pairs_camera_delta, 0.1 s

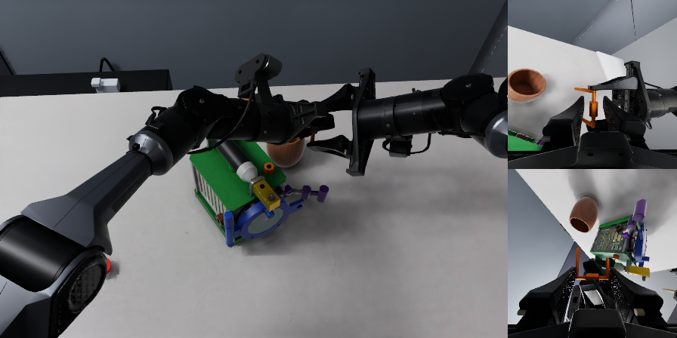R 106 -67 695, -76 5 65, -18 95 -28, 59. L 100 -72 696, 82 -3 58, 57 -15 -81, 32. Camera 719, 0 -59 -81

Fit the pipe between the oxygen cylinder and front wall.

R: position x=+0 y=+0 z=+0 grip=-41 | L: position x=+0 y=-1 z=+0 rotation rx=+0.8 ry=-0.6 rz=-0.3 grip=-5
